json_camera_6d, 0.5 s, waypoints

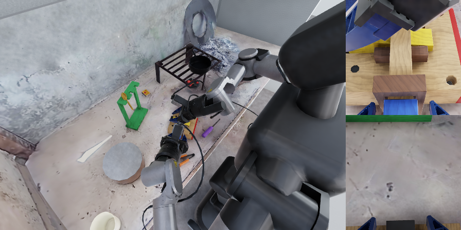R 1 11 811, -67 23 71, 30 -78 55, 42. L 29 103 758, 25 -32 91, 95 25 -18, 44. Camera 750, 0 -57 -82
{"right": {"position": [0.001, 0.011, 0.811], "rotation": [-0.679, -0.580, -0.450, 0.304, -0.780, 0.546], "gripper": 0.042}, "left": {"position": [0.029, 0.103, 0.758], "rotation": [0.170, -0.914, -0.368, 0.953, 0.248, -0.175], "gripper": 0.044}}

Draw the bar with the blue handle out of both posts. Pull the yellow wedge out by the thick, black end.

{"right": {"position": [-0.001, 0.022, 0.826], "rotation": [-0.682, -0.580, -0.445, 0.306, -0.779, 0.547], "gripper": 0.036}, "left": {"position": [0.029, 0.102, 0.758], "rotation": [0.170, -0.912, -0.372, 0.953, 0.249, -0.175], "gripper": 0.000}}
